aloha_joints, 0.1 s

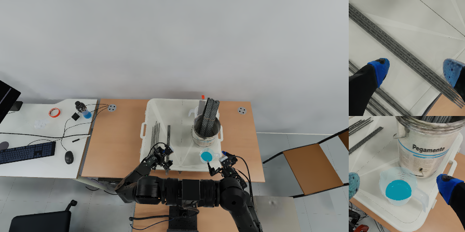R joints -44 30 12 115 16 25 -1, 222 -160 193, 80 45 -40, 52 -85 7, 93. L joints -5 -39 39 87 -22 -18 30, 252 114 51, 38 -40 -83, -78 -62 -6, 66. Camera -81 45 1240, 47 3 -88, 4 -100 -1
[-0.079, -0.689, 0.687, 1.527, -0.392, -0.308, 0.518, 0.71, -0.769, 0.525, 0.209, 2.012, 0.283, 0.430, -0.013, 1.00]

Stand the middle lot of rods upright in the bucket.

[-0.134, -0.594, 0.646, 1.492, -0.466, -0.211, 0.672, 0.65, -0.769, 0.525, 0.209, 2.012, 0.283, 0.430, -0.013, 1.00]
